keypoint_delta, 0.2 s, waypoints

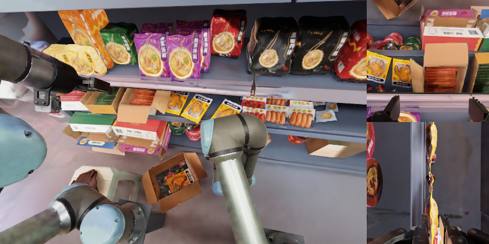R 143 750 394, 12 0 99, 0 -100 0, 18. L -309 330 345, 8 86 50, -99 -1 17, 87. Camera 1308, -8 85 53, 100 9 0

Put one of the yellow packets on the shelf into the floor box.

R500500510500505500500495500
